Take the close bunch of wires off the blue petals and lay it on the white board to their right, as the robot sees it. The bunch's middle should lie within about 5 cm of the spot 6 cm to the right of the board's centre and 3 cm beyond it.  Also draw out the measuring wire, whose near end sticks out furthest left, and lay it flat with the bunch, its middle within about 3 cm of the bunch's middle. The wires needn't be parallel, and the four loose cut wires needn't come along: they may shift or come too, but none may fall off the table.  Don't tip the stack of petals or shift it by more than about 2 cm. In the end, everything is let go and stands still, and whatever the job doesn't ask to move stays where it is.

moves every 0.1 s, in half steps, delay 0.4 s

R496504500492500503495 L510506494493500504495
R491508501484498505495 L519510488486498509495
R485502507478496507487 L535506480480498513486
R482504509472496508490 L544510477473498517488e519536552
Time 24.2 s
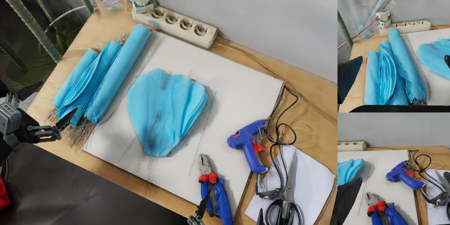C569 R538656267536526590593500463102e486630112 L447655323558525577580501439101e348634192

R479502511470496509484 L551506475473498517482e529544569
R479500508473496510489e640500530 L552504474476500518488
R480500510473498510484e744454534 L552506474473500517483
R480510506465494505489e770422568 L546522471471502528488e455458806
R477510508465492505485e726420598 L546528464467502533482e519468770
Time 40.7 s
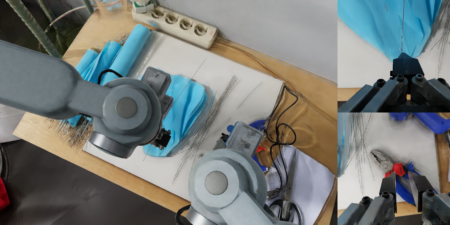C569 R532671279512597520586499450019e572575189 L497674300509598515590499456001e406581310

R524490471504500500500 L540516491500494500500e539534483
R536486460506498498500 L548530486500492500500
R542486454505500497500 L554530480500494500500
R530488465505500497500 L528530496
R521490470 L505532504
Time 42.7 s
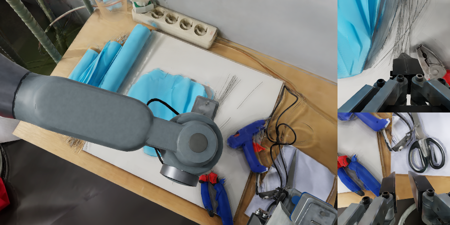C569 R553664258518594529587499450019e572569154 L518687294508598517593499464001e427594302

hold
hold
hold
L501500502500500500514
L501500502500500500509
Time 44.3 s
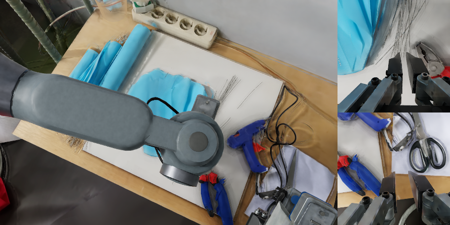C569 R553664258517594529587499450019e572568154 L516684294507598516593499464008e426593303

L432474498504508500508
L432472498503508498507
L435476499503508498505
L460484500503506498500e464462511
L467486497503506501507e475458509
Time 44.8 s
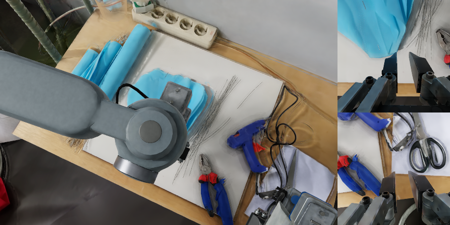C569 R553664258517594529587499450019e572568154 L503671295509598519591500458017e413586308

L466484503504504500507
L468488501502504499505
L474490500
L479490501502502499500e485468502
L484492501e490466504
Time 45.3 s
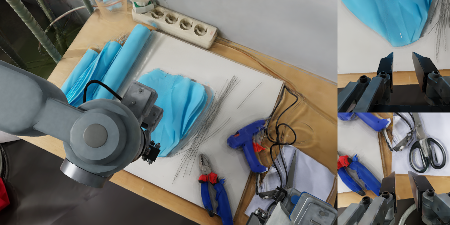C569 R553664258517594529587499450019e572568154 L491667294511597520589500454027e401579311

L483492504
L484494501503502501500
L486494500
L487494501
L490494504e491480501
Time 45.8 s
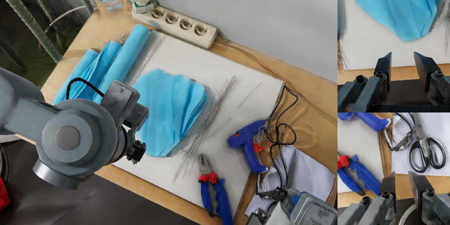C569 R553664258517594529587499450019e572568154 L485665294512597521588499452030e395574312

L495496503e498482501
L498496504
hold
hold
hold
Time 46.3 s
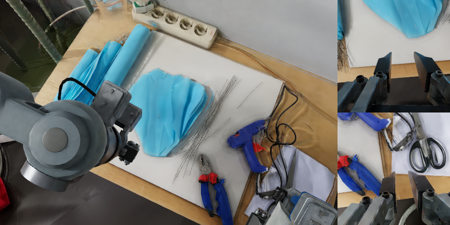C569 R553664258517594529587499450019e572568154 L482664294512597522587500451030e393572312

hold
hold
hold
hold
hold
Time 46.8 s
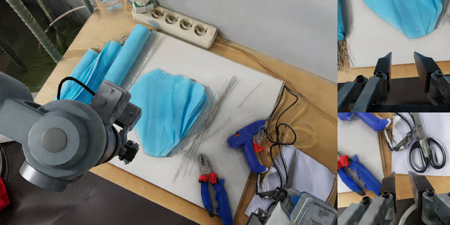C569 R553664258517594529587499450019e572568154 L482664294512597522587500451030e393571312

hold
hold
hold
hold
hold
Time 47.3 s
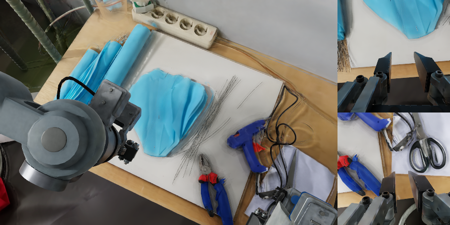C569 R553664258517594529587499450019e572568154 L482664295512597522587500451030e393571312

hold
hold
hold
hold
hold
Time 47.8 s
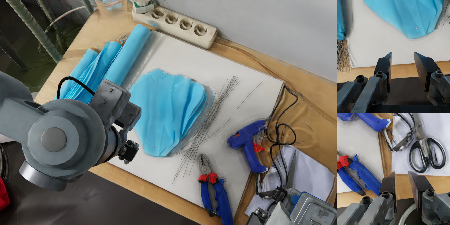C569 R553664258517594529587499450019e572568154 L482664295512597522587500451030e393571312

done
